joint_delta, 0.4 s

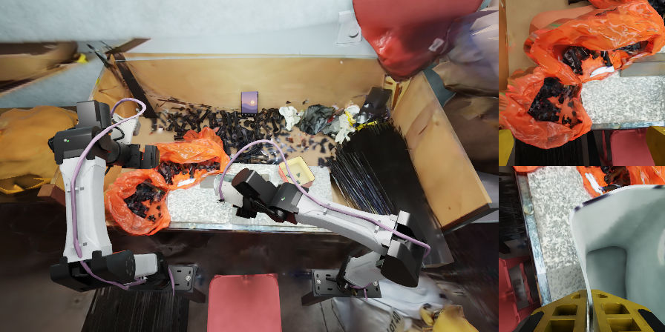R joints 62 85 69 -33 6 -24, 205 54 201, 39 52 -76, 92 -21 34, 2. L joints 12 77 97 -84 6 12, 271 335 315, 45 -2 -89, -2 -100 1, 94. Camera -126 -3 936, 52 2 -85, 3 -100 -1

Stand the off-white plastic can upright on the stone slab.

R526513451558473490498
